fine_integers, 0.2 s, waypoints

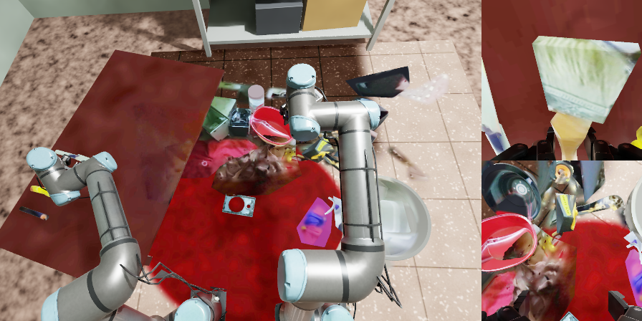R 634 -115 409, 2 -5 -100, -82 -57 1, 88. L 507 839 303, 15 47 -87, -95 31 0, 36. Camera 146 -2 1266, 40 9 -91, 3 -100 -8
63421,-11496,40894,27564,-14349,616,8760,50671,83894,30339,-15828,21711,4206,3613

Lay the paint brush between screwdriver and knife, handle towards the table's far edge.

63429,-11496,40872,27568,-14345,618,8760,50596,83908,30203,-15848,21710,4200,648
